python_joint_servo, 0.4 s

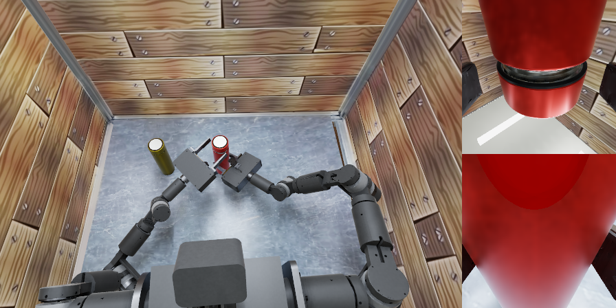R joints -19 78 132 71 -59 -43 -22, 544 -23 110, 68 69 -27, 71 -70 1, 65. L joints -98 -97 134 -97 -49 8 -133, 528 -4 233, 63 -75 20, 77 64 0, 86. Camera 7 -35 1117, 49 -3 -87, -7 -100 -1
right.servo_j([-0.337, 1.363, 2.308, 1.240, -1.027, -0.750, -0.387])
right.gripper.move(0.065)
left.servo_j([-1.707, -1.690, 2.337, -1.685, -0.850, 0.133, -2.328])
left.gripper.move(0.086)

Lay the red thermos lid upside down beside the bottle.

right.gripper.move(0.052)
left.servo_j([-1.766, -1.718, 2.350, -1.606, -0.873, 0.100, -2.327])
